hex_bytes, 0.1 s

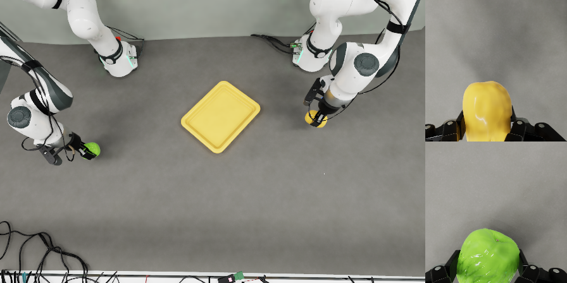R -608 888 288, 1 100 0, -73 0 68, 75. L 424 847 409, 1 100 0, 56 -1 83, 54. Camera 934, -4 94 34, 100 4 0

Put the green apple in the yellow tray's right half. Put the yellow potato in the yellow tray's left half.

8067FF78F8008008009A3800800800800800800D73
